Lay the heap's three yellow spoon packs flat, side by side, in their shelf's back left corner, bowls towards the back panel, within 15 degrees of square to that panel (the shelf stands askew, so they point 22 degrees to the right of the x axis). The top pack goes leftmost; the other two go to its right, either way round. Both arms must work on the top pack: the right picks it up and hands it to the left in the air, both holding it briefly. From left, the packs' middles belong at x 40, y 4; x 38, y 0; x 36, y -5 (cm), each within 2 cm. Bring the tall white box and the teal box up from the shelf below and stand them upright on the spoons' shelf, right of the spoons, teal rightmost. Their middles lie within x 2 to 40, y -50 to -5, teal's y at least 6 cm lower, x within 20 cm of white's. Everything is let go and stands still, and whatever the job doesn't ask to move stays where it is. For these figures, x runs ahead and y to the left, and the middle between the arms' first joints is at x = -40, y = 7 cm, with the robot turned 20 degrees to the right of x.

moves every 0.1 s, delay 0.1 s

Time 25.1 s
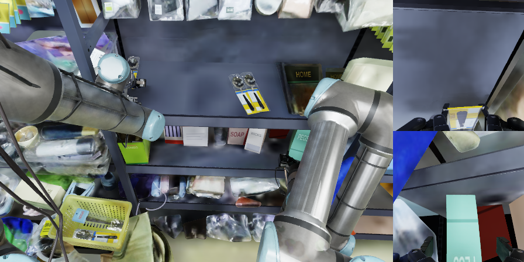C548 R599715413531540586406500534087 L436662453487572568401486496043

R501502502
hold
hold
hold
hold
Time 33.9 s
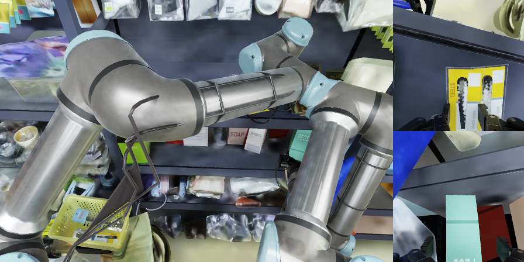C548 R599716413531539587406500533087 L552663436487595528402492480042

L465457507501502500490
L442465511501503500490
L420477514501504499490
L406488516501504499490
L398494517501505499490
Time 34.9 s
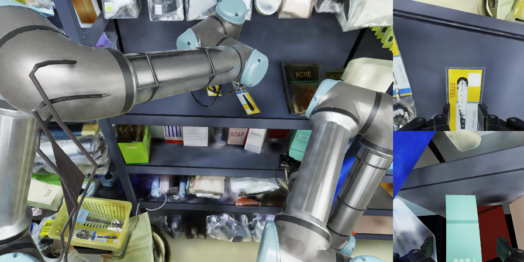C548 R599716413531539587406500533087 L509653445489595530401493487042

L392501517500505499490
L392501517501505499490
L393501518501505499490
L394502518501505500490
L404507522501505500490
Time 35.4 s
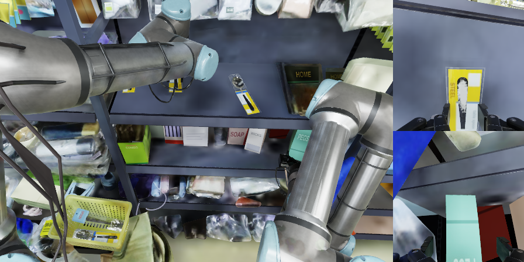C548 R599716413531539587406500533087 L477653450492595530401494492042

L413512526500504500490
L432520529
L449527532
L467529525
L481525518
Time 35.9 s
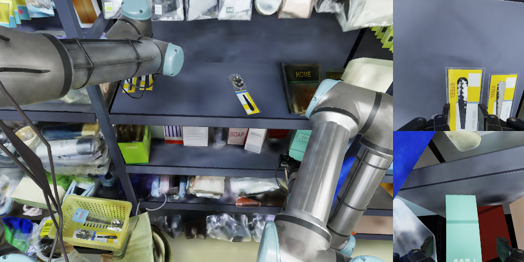C548 R599716413531539587406500533087 L453658458493595531400494496042

L490518510
L496511505
L498506503
L500503501
hold
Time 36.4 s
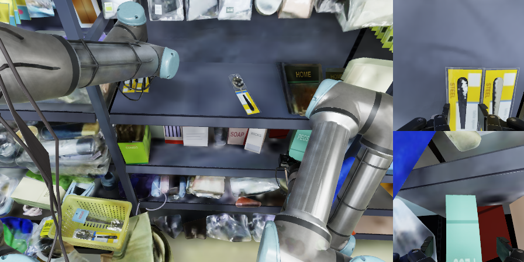C548 R599716413531539587406500533087 L449663461493595531400494496042

hold
hold
hold
L500500500500500500514
L500500500500500500514
L500500500500500500514
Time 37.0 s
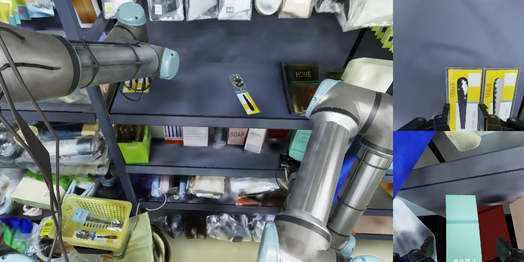C548 R599716413531539587406500533087 L449663461493595531400494496042

L500500500500500500514
L500500500500500500510
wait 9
L500494497
L501488494
L508475485
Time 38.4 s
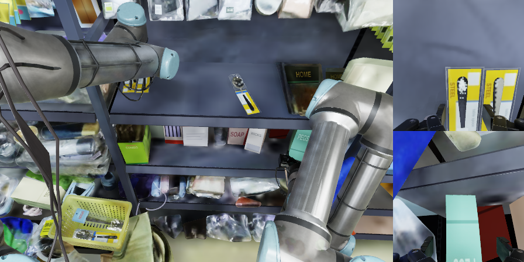C548 R599716413531539587406500533087 L449663461493595531400494496055

L515461478501499499500
L540466473501497499500
L562473472501496499500
L582484472500494498500
L595492473500493498500
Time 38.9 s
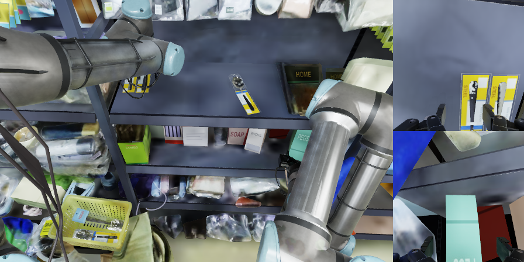C548 R599716413531539587406500533087 L457655455493595531400494494055

L602496474500493498500
L606499474501493498500
L608502474501493498500
L608503474501493498500
L609503474500492498500
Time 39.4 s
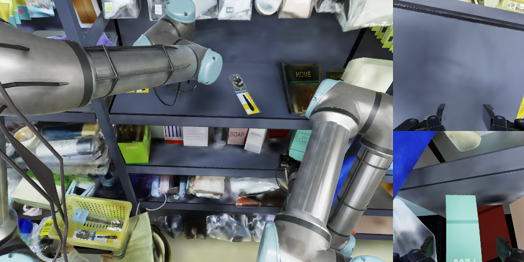C548 R599716413531539587406500533087 L487654447493595531401497487055

L609503474500492498500
L609503474500492498500
L609503474500493498500
L601503475500493498500
L594503477500494498500
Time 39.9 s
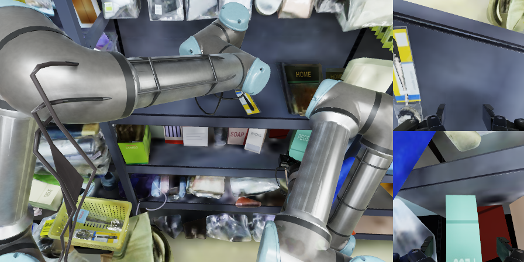C548 R599716413531539587406500533087 L520655440492595530402499479055

L574502482500495499500
L558502486501496499500
L538501491
L523500494
L512500497
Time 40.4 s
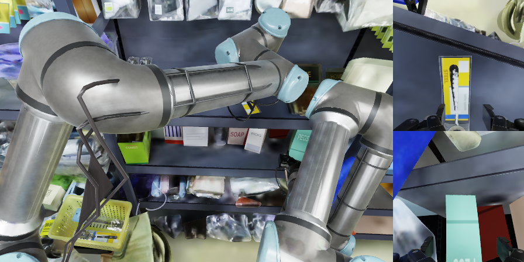C548 R599716413531539587406500533087 L541656435492595530403500474055

L506500498
L503499499
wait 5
R501500505500499500500 L500505501
R503500510 L500510501499500500500
R507499523500496500500 L500519501
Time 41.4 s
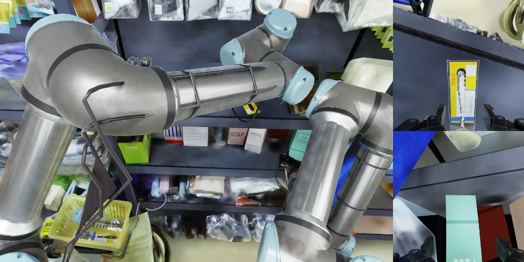C548 R599716413530539587406500533087 L543656434492595530404500474055

R512498534500495500500 L499526501
R514498539500496500500 L499525500
R514498540500497500500 L498523500
R513498539 L498516500
R512498538 L498510500
